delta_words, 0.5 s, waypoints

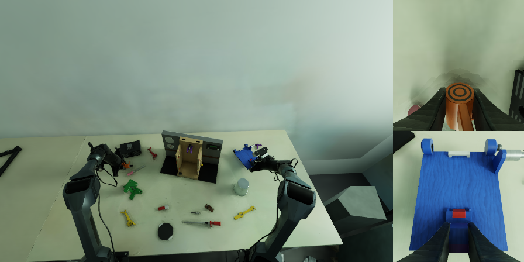R 342 870 522, -31 76 57, 87 0 49, 18. L -422 908 514, 16 97 18, -13 -16 98, 28. Camera 936, 1 75 66, 100 -1 0

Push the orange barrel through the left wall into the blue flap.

R tipaway 0 close 18 L left 2 up 35 away 3 tipaway 1 close 28
